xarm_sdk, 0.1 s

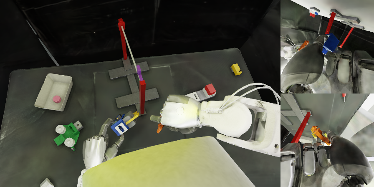R 320 -67 224, 19 17 -97, -64 -72 -26, 12, tips -45 -86 194, -43 -105 195, -27 -77 97, -7 -79 92, 11 -86 82. L 354 91 110, 67 -63 -40, 74 51 43, 42, tips -51 68 197, -52 122 197, -27 78 98, -5 80 94, 13 86 84. Camera 171 32 800, 41 -7 -91, -17 -99 0
right.set_servo_cartesian([319.6, -66.7, 224.3, -165.1, -1.6, -42.1])
right.set_gripper_position(109)
right.move_thumb(-45.2, -85.7, 194.3)
right.move_index(-43.1, -105.3, 195.0)
right.move_middle(-27.2, -76.9, 96.7)
right.move_ring(-7.4, -79.1, 91.7)
right.move_little(11.3, -86.3, 81.5)
left.set_servo_cartesian([354.2, 90.5, 109.6, 132.4, 54.1, 83.0])
left.set_gripper_position(367)
left.move_thumb(-51.4, 68.2, 197.0)
left.move_index(-52.0, 122.3, 197.3)
left.move_middle(-26.6, 77.9, 98.5)
left.move_ring(-5.5, 79.6, 93.5)
left.move_little(12.5, 85.5, 84.1)

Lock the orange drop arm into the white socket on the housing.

right.set_servo_cartesian([324.1, -54.6, 229.2, -165.4, 1.0, -42.6])
right.set_gripper_position(0)
right.move_thumb(-45.2, -85.6, 194.3)
right.move_ring(-7.5, -79.2, 91.5)
left.set_servo_cartesian([354.1, 90.5, 109.8, 132.3, 54.1, 83.0])
left.set_gripper_position(0)
left.move_index(-51.9, 122.1, 197.2)
left.move_ring(-5.4, 79.5, 93.6)
